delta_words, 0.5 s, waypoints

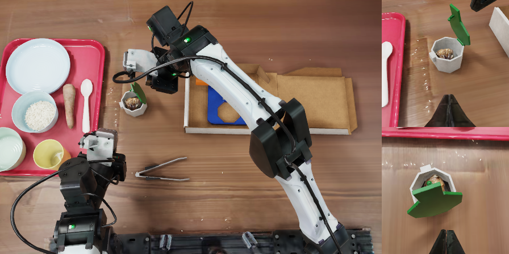R -110 784 355, -54 84 0, 0 0 100, 0. L -189 780 199, 16 50 85, 98 0 -18, 0. Camera 905, -1 96 29, 100 1 0

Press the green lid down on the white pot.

R left 33 down 4 near 12 tipaway 0 L left 1 up 1 away 1
